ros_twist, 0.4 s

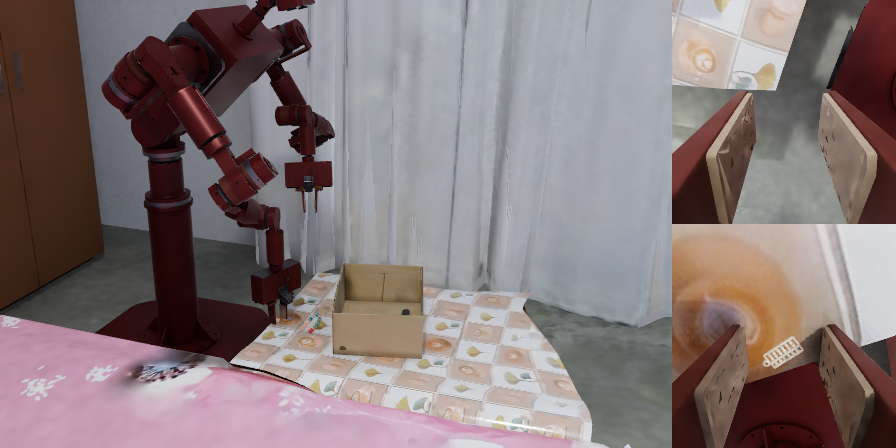R 230 -182 15, 0 1 -100, -37 -93 -1, 32. L 193 151 211, 12 -23 -97, -94 -33 -4, 27. Camera 959 -1740 905, -32 88 -34, 94 34 0

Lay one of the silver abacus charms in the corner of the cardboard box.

right_twist: {linear: {x: -0.001, y: -0.001, z: -0.006}, angular: {x: 0.00, y: 0.00, z: 0.00}}
right_gripper: {position: 0.031}
left_twist: {linear: {x: 0.000, y: 0.000, z: 0.000}, angular: {x: 0.00, y: 0.00, z: 0.00}}
left_gripper: {position: 0.026}
